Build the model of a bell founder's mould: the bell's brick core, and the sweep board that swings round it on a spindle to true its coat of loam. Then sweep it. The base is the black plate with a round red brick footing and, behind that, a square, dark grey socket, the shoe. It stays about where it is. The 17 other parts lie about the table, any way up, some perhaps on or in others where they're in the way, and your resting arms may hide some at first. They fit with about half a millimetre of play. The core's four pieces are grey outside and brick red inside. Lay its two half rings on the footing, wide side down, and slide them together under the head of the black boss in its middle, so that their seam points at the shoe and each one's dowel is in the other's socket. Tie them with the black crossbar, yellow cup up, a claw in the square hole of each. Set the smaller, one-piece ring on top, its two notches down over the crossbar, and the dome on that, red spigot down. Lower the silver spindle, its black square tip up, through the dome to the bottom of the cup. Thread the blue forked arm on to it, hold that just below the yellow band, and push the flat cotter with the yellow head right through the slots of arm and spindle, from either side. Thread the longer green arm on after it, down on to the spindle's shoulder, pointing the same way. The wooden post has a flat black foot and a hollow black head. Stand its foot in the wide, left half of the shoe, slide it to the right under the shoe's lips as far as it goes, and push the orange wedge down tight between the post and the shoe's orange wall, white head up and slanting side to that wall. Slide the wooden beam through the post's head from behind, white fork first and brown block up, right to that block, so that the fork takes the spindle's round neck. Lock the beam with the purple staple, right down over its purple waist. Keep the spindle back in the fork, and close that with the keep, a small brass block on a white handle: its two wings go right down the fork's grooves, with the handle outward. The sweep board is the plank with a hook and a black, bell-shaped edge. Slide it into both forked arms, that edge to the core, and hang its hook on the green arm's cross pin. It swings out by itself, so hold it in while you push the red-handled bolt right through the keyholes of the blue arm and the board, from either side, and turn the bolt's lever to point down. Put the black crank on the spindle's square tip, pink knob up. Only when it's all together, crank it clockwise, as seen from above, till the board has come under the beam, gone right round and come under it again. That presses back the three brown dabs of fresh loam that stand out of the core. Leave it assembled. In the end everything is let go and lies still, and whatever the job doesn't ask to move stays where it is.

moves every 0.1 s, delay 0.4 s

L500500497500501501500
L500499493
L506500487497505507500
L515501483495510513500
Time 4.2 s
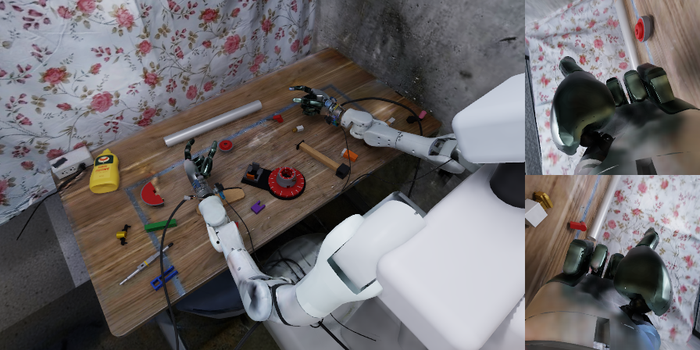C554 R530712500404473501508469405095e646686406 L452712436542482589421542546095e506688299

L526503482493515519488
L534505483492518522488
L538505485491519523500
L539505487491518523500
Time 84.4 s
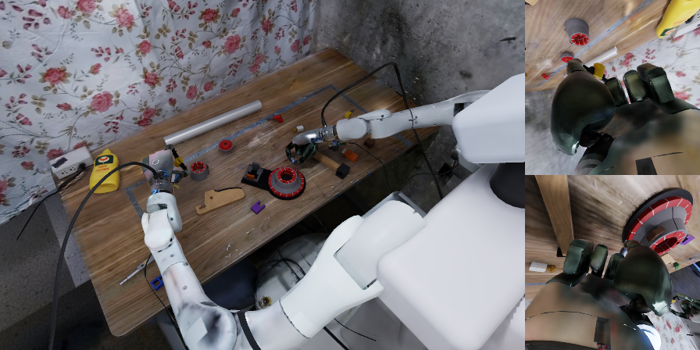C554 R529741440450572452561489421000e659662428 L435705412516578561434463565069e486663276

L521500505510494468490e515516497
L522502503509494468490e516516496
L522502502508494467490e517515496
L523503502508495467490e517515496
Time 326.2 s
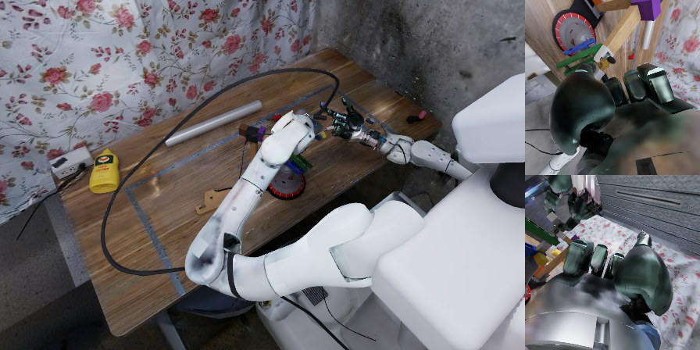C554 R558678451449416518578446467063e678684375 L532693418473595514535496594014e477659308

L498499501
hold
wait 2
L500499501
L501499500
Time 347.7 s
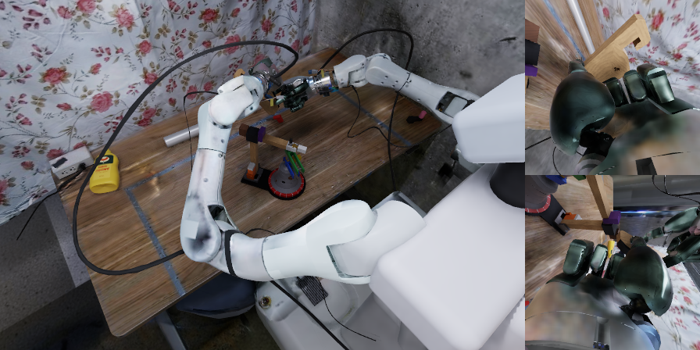C554 R508677451424488436557441443030e648665430 L499666451463577552554473580062e475652320

R496499496
R498500498
R499500499500501500469
R499500499500500500469
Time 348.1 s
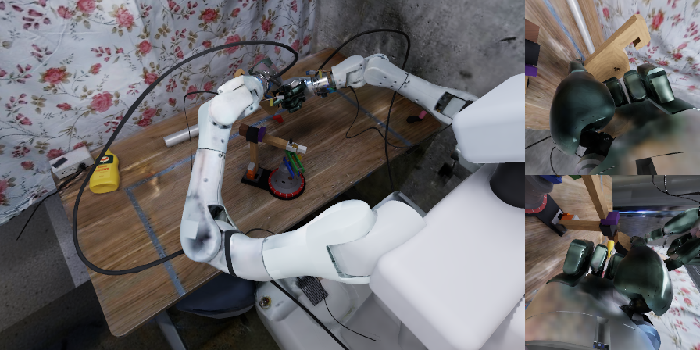C554 R507676449424488436557441443030e647665430 L499666451463577552554473580062e475652320

R500500499500500500492
R500500499500500500492
R500500499500500500492
hold
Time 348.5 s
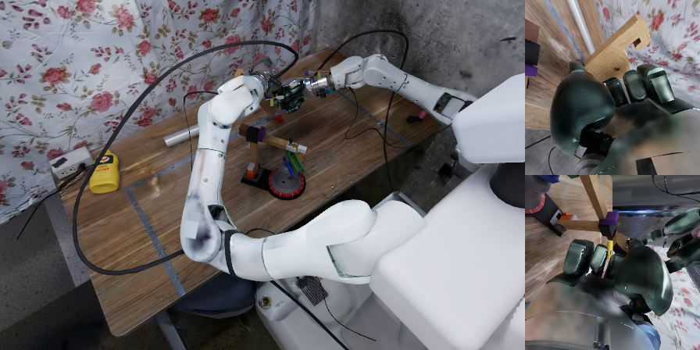C554 R506676449424488436557441443012e647665430 L499666451463577552554473580062e475652320

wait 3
L500500500500500500524
L500500500500500500524
L500500500500500500519
hold
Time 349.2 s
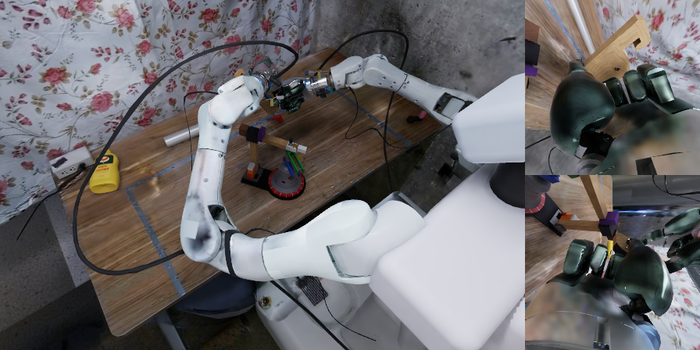C554 R506676449424488436557441443012e647666430 L499666451463577552554473580062e475652320

hold
hold
hold
L504492495
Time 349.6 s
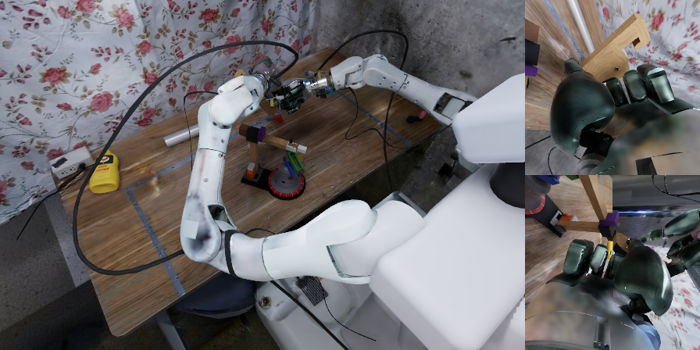C554 R506676448424488436557441443012e647666430 L499666451463577552554473580080e475652319

L508484490
L511473484
L512466480
L502474483
L491487488
L483495488500499501460
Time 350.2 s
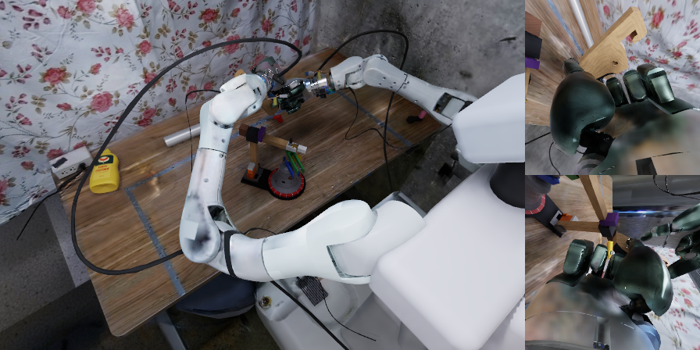C554 R506676448424488436557441443012e647666430 L504660446464578551554473580080e474651318

L483497486500500500460
L482495485500500500474
L482495484500500500494
R501495499 L481494484501500500500
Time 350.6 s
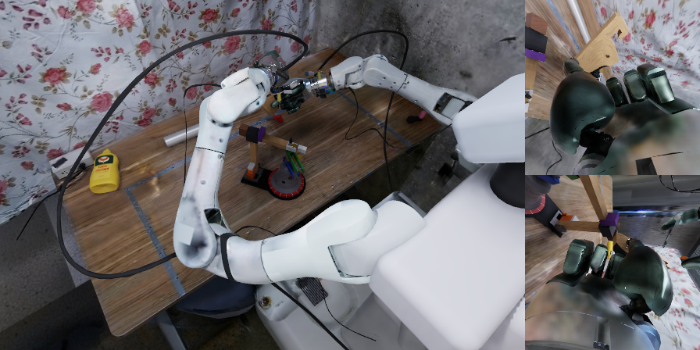C554 R506676449424488436557441443012e647666430 L501654440463577552554472579049e473648314

R501491499499499500492 L481494484501501500500
R504482495496497501492 L476488476503503499500
R507477491493495502492 L471481469505506498500
R511475488489493503492 L470477464506509497500
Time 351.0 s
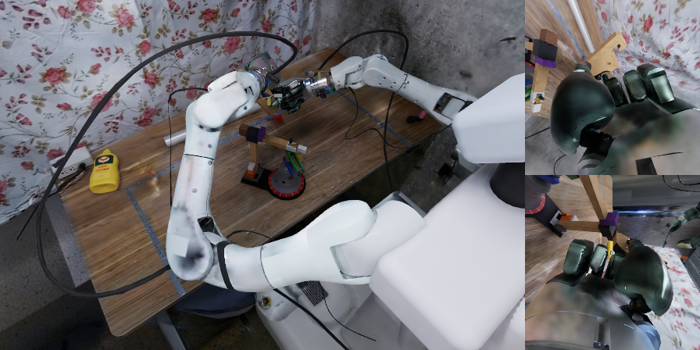C554 R506676448424488436557440443012e647665430 L496652435464576553555471578033e471646307

R513475486487492503492 L472475464507511497500
R515478486486492503492 L481476466508512496500
R515480485486492503492 L489478469508512495500
R514483485486491503492 L499481471507514495500e501490485
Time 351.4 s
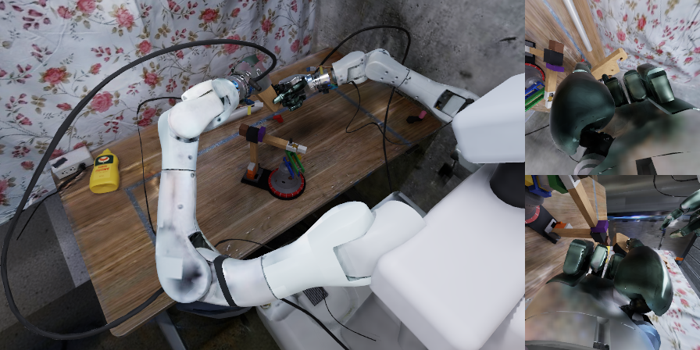C554 R509667444429479432563437454012e647664431 L489645424473574562562464570033e471643298

R514485484486491503492 L504481472506514495500e500486485
R513485484485491503492 L512483472505516495500
R514485482485491503492 L522483473506518494500
R514486483485491502492 L537485488506516493500e499497502
